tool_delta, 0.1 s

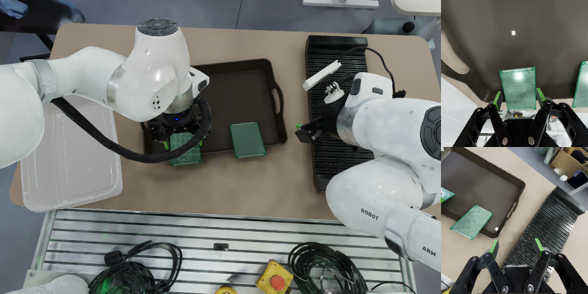R 229 625 307, -17 85 49, 80 -17 58, 83. L -95 710 266, 2 97 -25, 99 1 13, 83. Camera 741, 0 94 34, 100 0 0

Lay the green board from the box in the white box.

L499502506500500500500
